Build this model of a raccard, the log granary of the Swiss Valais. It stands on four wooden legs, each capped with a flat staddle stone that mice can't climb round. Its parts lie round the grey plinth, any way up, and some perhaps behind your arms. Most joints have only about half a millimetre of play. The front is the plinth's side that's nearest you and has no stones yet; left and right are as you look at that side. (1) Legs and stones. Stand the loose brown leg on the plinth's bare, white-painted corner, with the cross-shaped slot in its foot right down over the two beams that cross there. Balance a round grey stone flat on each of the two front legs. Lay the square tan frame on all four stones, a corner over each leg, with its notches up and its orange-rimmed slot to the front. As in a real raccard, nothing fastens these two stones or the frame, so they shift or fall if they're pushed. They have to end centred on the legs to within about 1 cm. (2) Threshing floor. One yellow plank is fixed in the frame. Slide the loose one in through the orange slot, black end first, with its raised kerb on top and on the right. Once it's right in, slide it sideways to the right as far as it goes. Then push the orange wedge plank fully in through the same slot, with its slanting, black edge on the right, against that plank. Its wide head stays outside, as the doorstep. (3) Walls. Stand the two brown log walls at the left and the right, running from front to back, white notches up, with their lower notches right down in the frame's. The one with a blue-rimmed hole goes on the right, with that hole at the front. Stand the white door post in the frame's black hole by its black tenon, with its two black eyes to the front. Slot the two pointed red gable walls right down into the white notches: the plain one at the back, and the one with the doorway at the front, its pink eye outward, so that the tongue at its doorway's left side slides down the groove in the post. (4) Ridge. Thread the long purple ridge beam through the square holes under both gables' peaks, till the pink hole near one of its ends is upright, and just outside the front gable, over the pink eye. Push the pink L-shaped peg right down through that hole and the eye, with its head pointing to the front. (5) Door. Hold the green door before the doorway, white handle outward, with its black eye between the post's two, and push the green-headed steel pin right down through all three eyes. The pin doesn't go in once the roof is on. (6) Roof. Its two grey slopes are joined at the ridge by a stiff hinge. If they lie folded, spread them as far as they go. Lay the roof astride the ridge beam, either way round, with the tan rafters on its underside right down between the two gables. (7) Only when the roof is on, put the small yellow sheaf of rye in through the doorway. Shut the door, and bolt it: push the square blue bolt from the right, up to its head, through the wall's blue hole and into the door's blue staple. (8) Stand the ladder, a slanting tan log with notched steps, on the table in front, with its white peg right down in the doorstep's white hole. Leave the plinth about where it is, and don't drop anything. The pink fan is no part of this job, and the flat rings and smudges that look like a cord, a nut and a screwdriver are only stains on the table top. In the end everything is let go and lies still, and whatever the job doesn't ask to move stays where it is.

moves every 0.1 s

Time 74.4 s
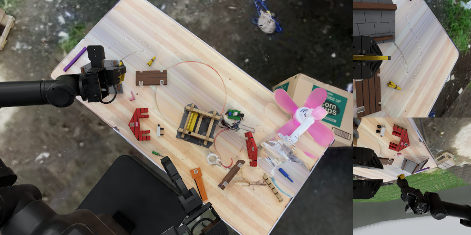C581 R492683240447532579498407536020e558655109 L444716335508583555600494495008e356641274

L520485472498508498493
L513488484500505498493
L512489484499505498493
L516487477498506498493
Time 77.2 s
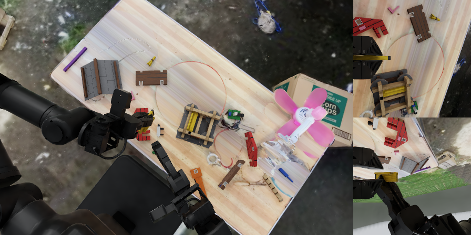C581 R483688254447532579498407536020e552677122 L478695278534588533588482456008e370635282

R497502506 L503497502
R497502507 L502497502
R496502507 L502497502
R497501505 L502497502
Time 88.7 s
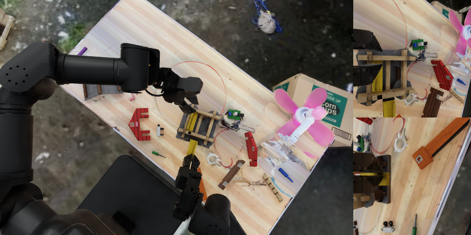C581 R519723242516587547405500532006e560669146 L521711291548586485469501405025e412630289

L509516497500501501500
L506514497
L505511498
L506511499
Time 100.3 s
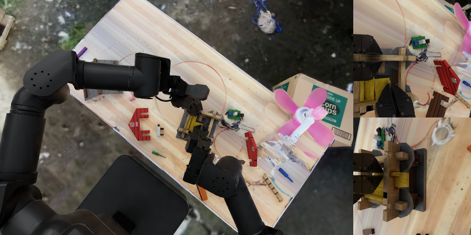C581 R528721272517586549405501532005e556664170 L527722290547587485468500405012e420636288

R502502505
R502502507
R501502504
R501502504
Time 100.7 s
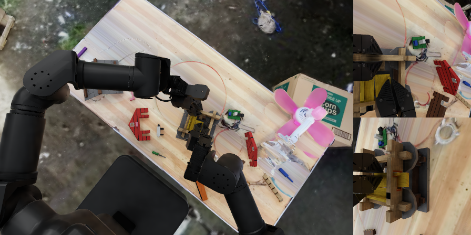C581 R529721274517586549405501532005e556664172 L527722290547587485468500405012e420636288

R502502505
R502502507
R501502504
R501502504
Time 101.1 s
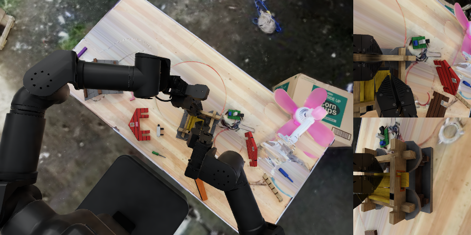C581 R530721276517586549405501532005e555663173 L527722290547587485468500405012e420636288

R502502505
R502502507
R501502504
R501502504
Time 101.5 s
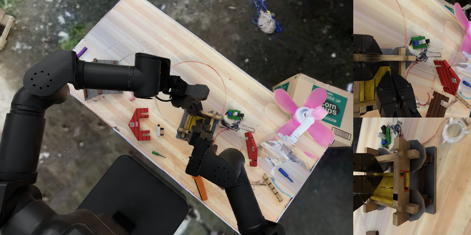C581 R530721279517586549405501532005e554663175 L527722290547587485468500405012e420636288

R502502505
R502502505
R501502504
R501502503
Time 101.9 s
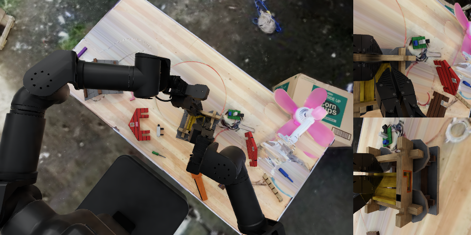C581 R531721280517586548405501531005e554662176 L527722290547587485468500405012e420636288

R500500500
R500500500
hold
hold
R501500502
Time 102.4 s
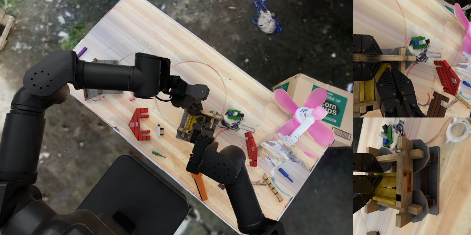C581 R531721280517586548405501532005e554662177 L527722290547587485468501405012e420636288

R501501503
R501501504
R501501503
R501501503
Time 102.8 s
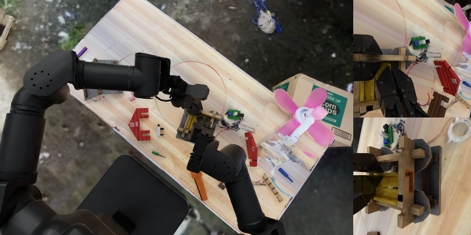C581 R531721281517586548405501531005e554662177 L527722290547587485468501405012e420636288

R500500500
L500500498
L500500498
hold
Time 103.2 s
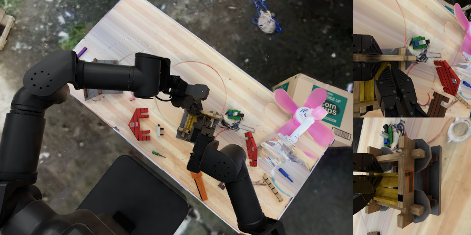C581 R531721281517586548405501531005e554662177 L527722290547587485468501405012e420636288

hold
R502500500
R503501500
R505501499
R506500498
R509500498
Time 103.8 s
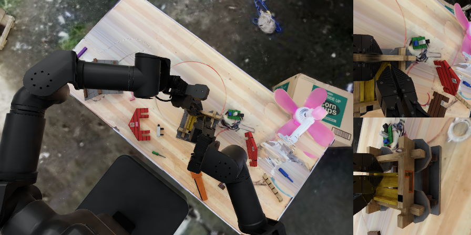C581 R531721281516586549405500531005e554662177 L527722290547587485468501405012e420636288

R511500497
R511500498
R513501498
R500500500500500500495
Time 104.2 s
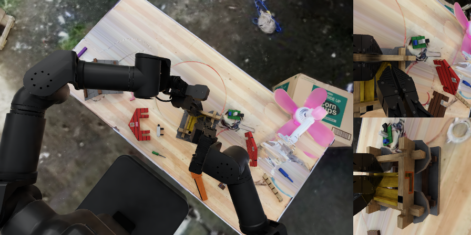C581 R532721281515586549405499530005e555661176 L527722289547587485468500405012e420636288

hold
hold
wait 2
R502500501
R502500502500501500495
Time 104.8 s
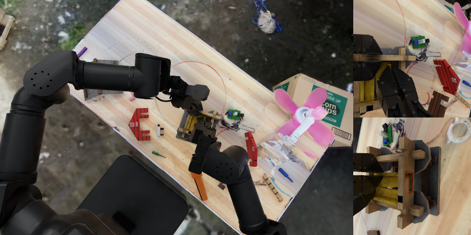C581 R532721281515586549405500530005e554661176 L527722289547587485468500405012e420636288

R502500502
R500500500
hold
hold
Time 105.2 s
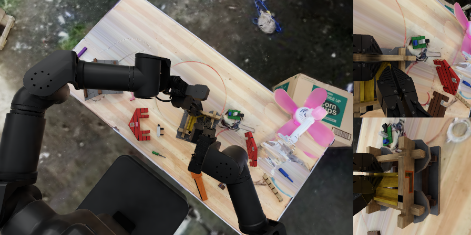C581 R531721281515586549405500531005e554662176 L527722289547587485468500405012e420636288

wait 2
R502500500
R503500499
R505500498
R507500498
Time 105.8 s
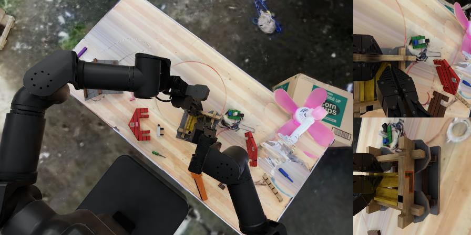C581 R532721281515586549405499530005e555661176 L527722289547587484468500405012e420636288

R509500497
R512500497
R510500498
R510500498
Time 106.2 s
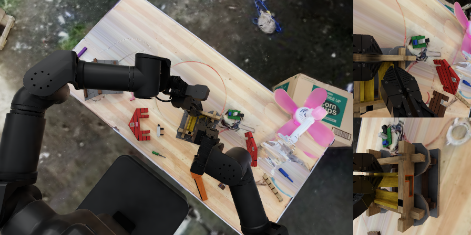C581 R533721280514586549405499530005e555661175 L527722289547587484468500405012e420636288

R511500497
R512500497
R511500497
R511500497
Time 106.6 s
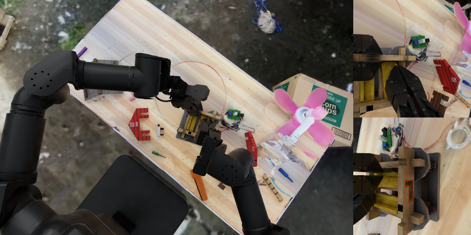C581 R535721279514586549405499530005e556661174 L527722289547587484468500405012e420636288

R510500498
R509500498
R509500498
R509500498
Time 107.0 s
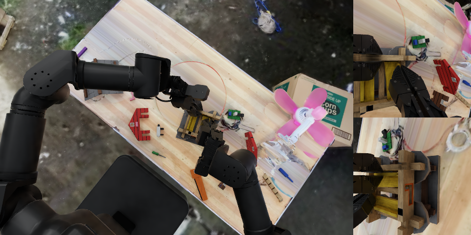C581 R537721279514586549405499530005e556660173 L527722289547587484468500405012e420636288

R508500499
R507500499
R506500499
R506500499
R506500499
R506500499
R506500499
R506500499
R508500499
R509500498
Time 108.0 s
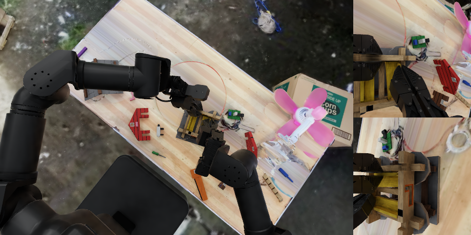C581 R537721279514586549405498530005e557660173 L527722289547587484468500405012e420636288

R510500498
R510500498
R509500498
R510500498
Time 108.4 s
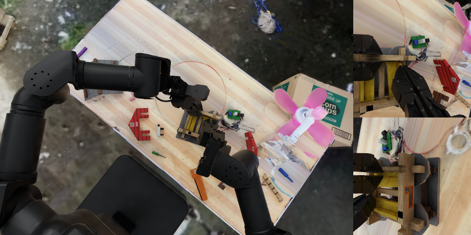C581 R538721278514586549405498530005e557660173 L527722289547587484468500405012e420636288

R510500498
R509500498
R509500498
R509500498
R509500498
R509500498
R509500498
R509500498
R509500498499500498526
R509500498499500498526
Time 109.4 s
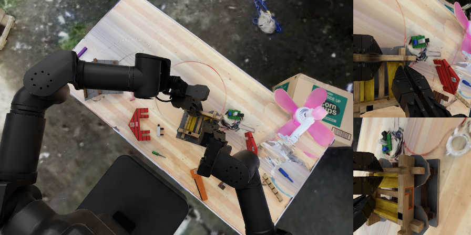C581 R539722278514586549405499530016e557660173 L527722289547587484468500405012e420636288

R508500499500501499521
R502499500500500500509
hold
hold
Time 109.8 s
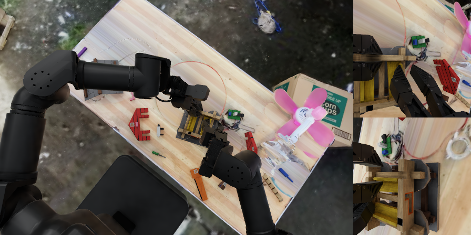C581 R540722278515586548405499530030e557660172 L527722289547587484468500405012e420636288

hold
hold
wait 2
R500498500
R501496500
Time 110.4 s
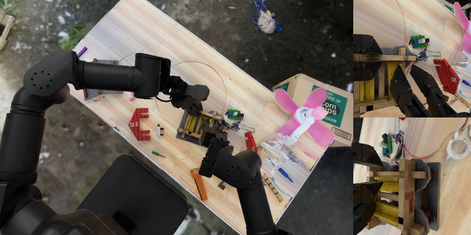C581 R540721278514586548405499530031e557659173 L527722289547587484468500405012e420636288

R502491501
R502488502
R502484503
R502482503
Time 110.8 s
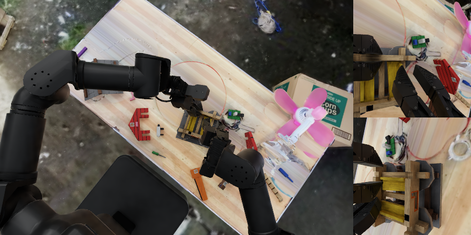C581 R540717278514587548405499530031e558657173 L527722289547587484468500405012e420636288

R500478503501501504500
R498475503502501509500
R497479502503501514529
R495484501503502517529
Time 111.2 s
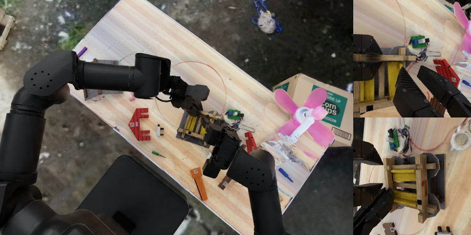C581 R538709279503587550406486530038e559654173 L527722289547587484468500405012e420636288

R494488500502502518521
R492490499502502519508
R493490499502503519500
R493491498502504519500
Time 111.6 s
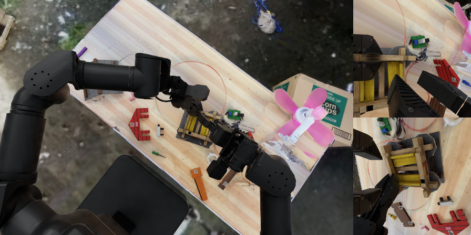C581 R533703279480583553414460531059e560655170 L527722289547587484468500405012e420636288

R493492498502504519500
R494493499502504519500
R494493499501504519500
R494493498501505519500
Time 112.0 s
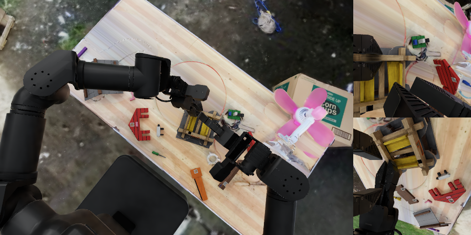C581 R529699279460572557431436533059e561658167 L527722289547587484468500405012e420636288

R494492498501505518500
R495493498501506518500
R496492499501507519500
R496493498500506519500
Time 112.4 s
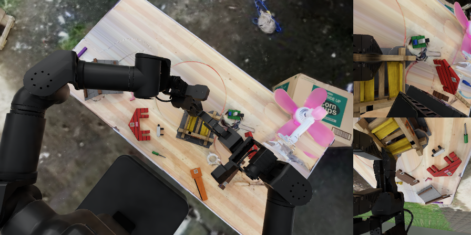C581 R526694279445556562457417537059e560663162 L527722289547587484468500405012e420636288

R496492498500507518500
R498491499500508517500
R498491497500508518500
R499491497500508518500
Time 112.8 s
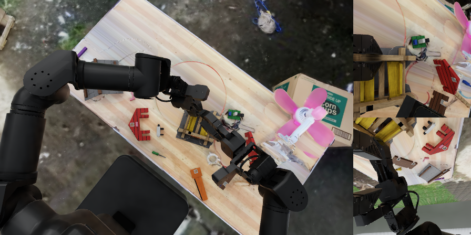C581 R524688279440540569485409539059e559667155 L527722289547587484468500405012e420636288

R501493497499509517500
R501492497499509517500
R502491497498510517500
R504492497498510516500
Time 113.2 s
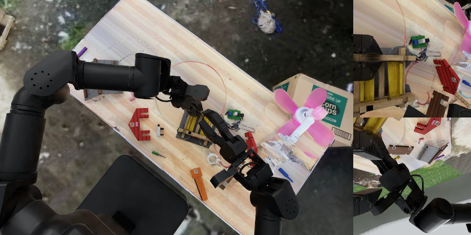C581 R525684279442526577514410541059e558672147 L527722289547587484468500405012e420636288

R505492496498510515500e494512477
R506493496497511516500e493511476
R505493494497511516500
R505495492496511515500
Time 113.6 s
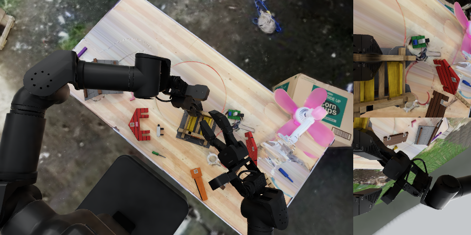C581 R528680277450516585541418539059e556675138 L527722289547587484468500405012e420636288

R502498494497507508500
R499501496
hold
hold
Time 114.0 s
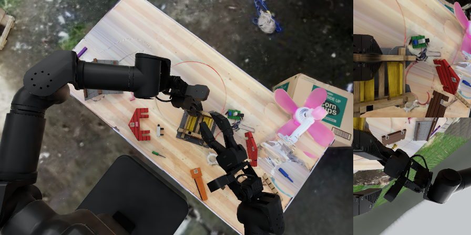C581 R528679276453515587546420539059e556674135 L527722289547587484468500405012e420636288

R503500495498505506500
R505500491496511512500
R502503488494512513500
R500505487493512512500
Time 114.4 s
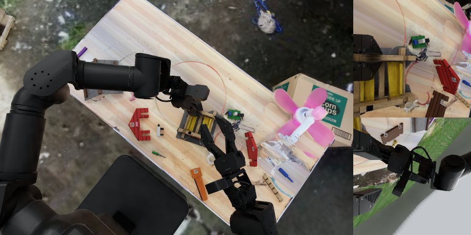C581 R531679274465514592564432535059e556673127 L527722289547587484468500405012e420636288

R499506487493512512500
R498507486493512512500
R498508487492513511500
R497507488491513510500
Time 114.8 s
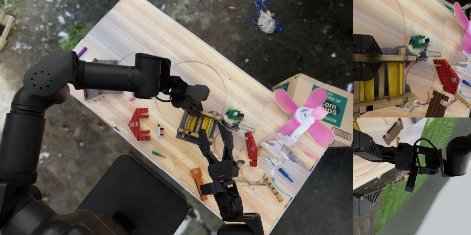C581 R532682269481520596581448527059e555671120 L527722289547587484468500405012e420636288

R496506488490512510500
R497506488490512509500
R498506489490512508500e494512507
R496505489489512508500e492519516
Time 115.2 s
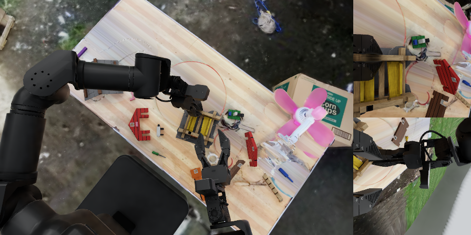C581 R532686264494533594590462519059e554672120 L527722289547587484468500405012e420636288

R496503490489512507500
R497500492489511506500
R498500492488511506500
R498499493488511505500
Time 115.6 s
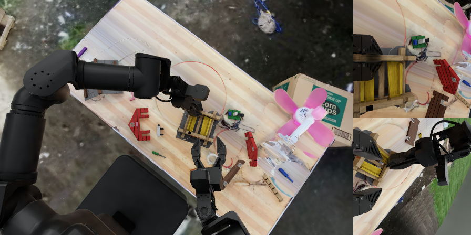C581 R531692258509555583597475507059e550682137 L527722289547587484468500405012e420636288

R498500494487510505500
R497501495487508505500e515480540
R500506492483509504500e538454523
R503512487479510503500e540447519
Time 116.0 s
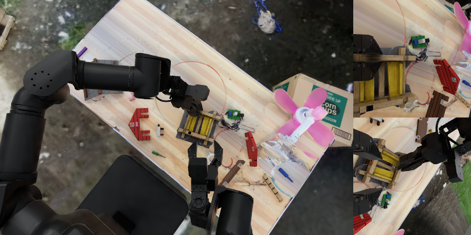C581 R529693254513571569599483498059e552678153 L527722289547587484468500405012e420636288

R503514487479507501500
R500512489481505501500
R498511489481504501500e520451519
R499511488481503500500e518446519
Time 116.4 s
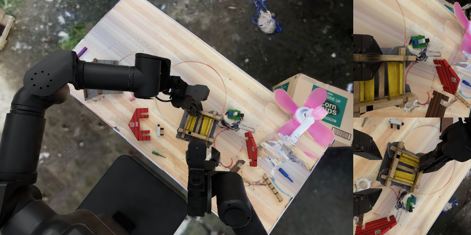C581 R527699249514587547599486496059e561662161 L527722289547587484468500405012e420636288

R502510488481501499500
R500511488481500500500
R498512488481498500500e499464525
R497513488481497500500e496467526
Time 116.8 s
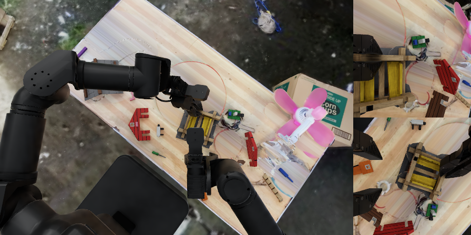C581 R526704243513597521599487500059e563646170 L527722289547587484468500405012e420636288

R498514487482495500500
R497515486482494501500
R495518485482492502500
R495520484483491502500e486482527
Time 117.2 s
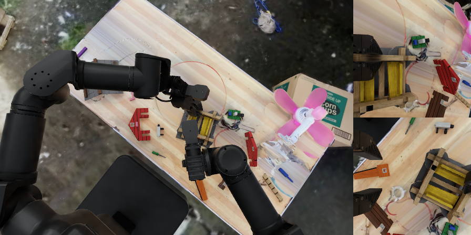C581 R523710237509599495599491513059e558640180 L527722289547587484468500405012e420636288

R497526485485490503500e484487526
R503527487486488503500
R503518492492493502500
R500518494497498501500
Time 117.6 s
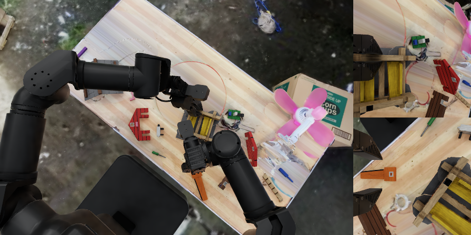C581 R523720231507597478596499528059e552639189 L527722289547587484468500405012e420636288

R501521495e499503501
R500522494e499500501
R504514497
R501511497
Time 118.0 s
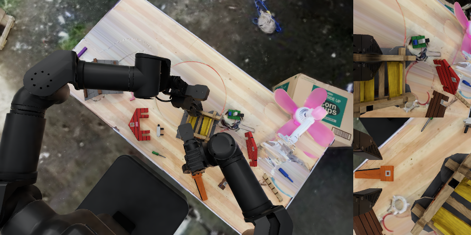C581 R523727230507597478596500528059e552640189 L527722289547587484468500405012e420636288

R499510496
R500509497e499499501
R500508498e499496502
R503506499
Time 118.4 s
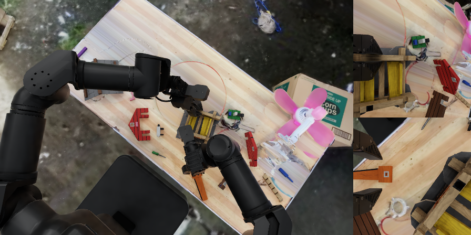C581 R523731229506597478596500528059e553641188 L527722289547587484468500405012e420636288

R501507498
R499508497
R499505498
R499502499e499495503
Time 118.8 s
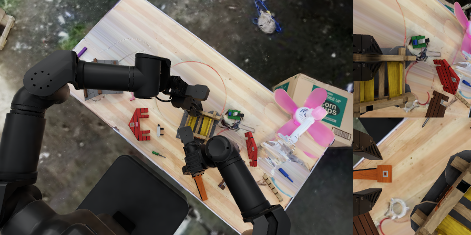C581 R524733228507597478596500528059e553643188 L527722289547587484468500405012e420636288

Re499494503
R503499501
hold
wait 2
R501509499499500500500
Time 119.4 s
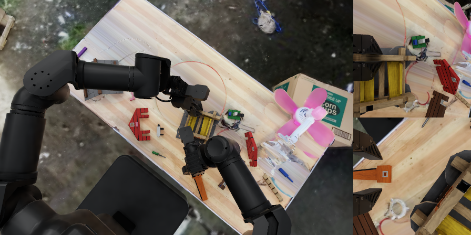C581 R523733228506597478596500528059e553641188 L527722289547587484468500405012e420636288

R501518497
R498515496
R498513496e498501502
R500513497e498499502
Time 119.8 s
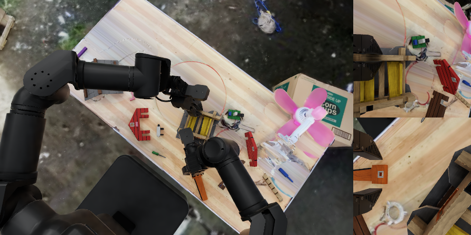C581 R524740227506597477596501528059e552644189 L527722289547587484468500405012e420636288

R502511496
R500510497499500499500
R499509497
R500508498
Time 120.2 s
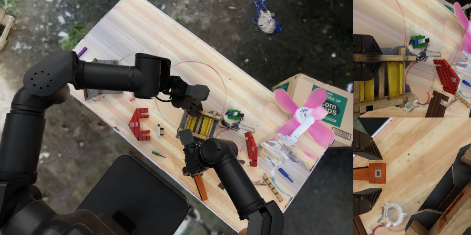C581 R524743226507597476596500528059e551645189 L527722289547587484468500405012e420636288

R500508497e500496501
R499508497e500494502
R502506498
R501504499
